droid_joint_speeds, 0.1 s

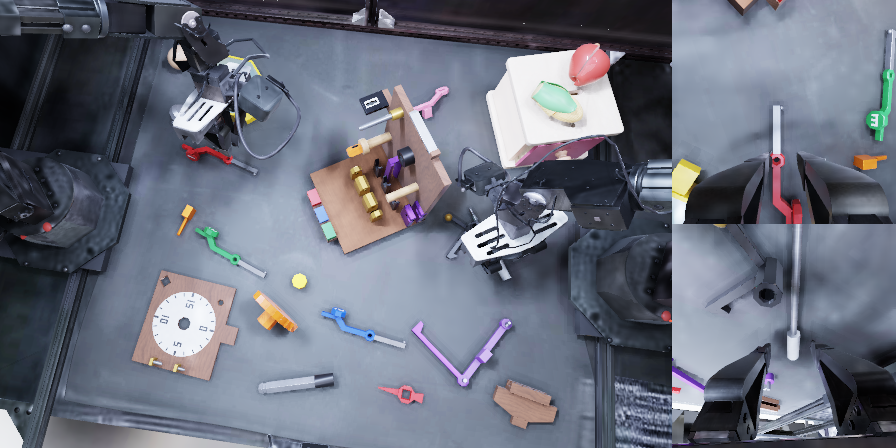R joints -15 -3 51 15 53 35, 5 -258 22, -24 -13 -96, 50 -86 -1, 39. L joints 42 5 33 -24 62 69, 135 200 60, -37 -15 -92, -90 28 32, 18. Camera -128 -18 718, 23 4 -97, 13 -99 -1

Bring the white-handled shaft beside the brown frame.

[0.02, 0.09, 0.01, 0.04, -0.09, -0.01, 0.42, 0.00, 0.00, 0.00, 0.00, 0.00, 0.00, 0.73]
